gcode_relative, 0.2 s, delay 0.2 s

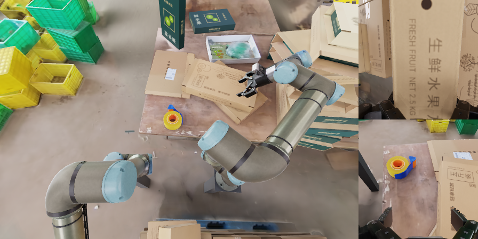R 419 -320 662, 13 58 -81, 99 -16 5, 88. L -505 -7 400, 12 -58 -81, -5 81 -59, 73. Camera -170 -31 1363, 47 3 -88, 7 -100 0

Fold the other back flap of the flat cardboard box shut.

T2 G91 G1 X0.0 Y5.9 Z-2.9 A-1.1 B-0.1 C0.1 S34.5
